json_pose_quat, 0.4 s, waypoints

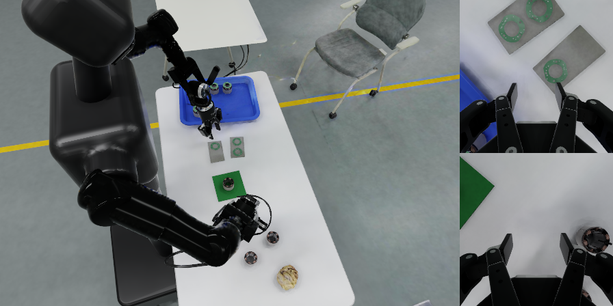R 351 -171 73, 27 23 -94, 65 -76 0, 67. L 308 256 50, 17 -17 -97, -73 -68 -1, 56. Camera 169 -536 1146, 14 52 -84, 97 -25 0
{"right": {"position": [0.351, -0.171, 0.073], "rotation": [0.063, -0.924, -0.338, -0.169], "gripper": 0.067}, "left": {"position": [0.308, 0.256, 0.050], "rotation": [0.045, 0.910, -0.397, 0.113], "gripper": 0.056}}

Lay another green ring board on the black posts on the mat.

{"right": {"position": [0.370, -0.262, 0.067], "rotation": [0.050, -0.946, -0.269, -0.172], "gripper": 0.068}, "left": {"position": [0.302, 0.212, 0.020], "rotation": [0.054, 0.867, -0.486, 0.099], "gripper": 0.055}}
